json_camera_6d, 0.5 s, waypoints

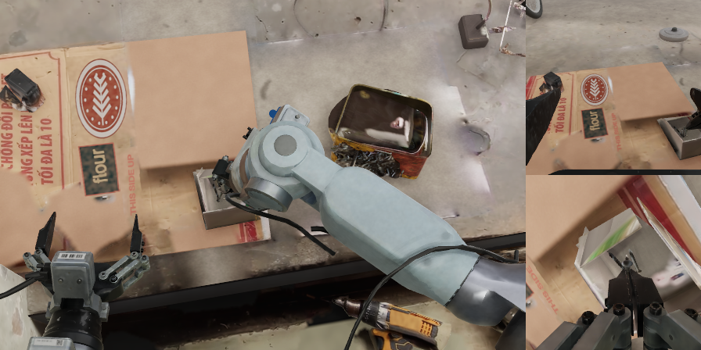R -63 25 1104, -31 15 94, 84 51 19, 3. L -212 49 862, 0 -78 62, 100 2 3, 101. Camera 1078, 0 -38 -92
{"right": {"position": [-0.063, 0.025, 1.104], "rotation": [0.445, -0.849, 0.285, 0.840, 0.506, 0.195], "gripper": 0.003}, "left": {"position": [-0.212, 0.049, 0.862], "rotation": [0.041, -0.621, -0.783, 0.999, 0.022, 0.035], "gripper": 0.101}}

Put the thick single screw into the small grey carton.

{"right": {"position": [-0.061, 0.023, 1.105], "rotation": [0.447, -0.848, 0.283, 0.839, 0.508, 0.196], "gripper": 0.018}, "left": {"position": [-0.212, 0.049, 0.862], "rotation": [0.041, -0.621, -0.783, 0.999, 0.022, 0.035], "gripper": 0.101}}
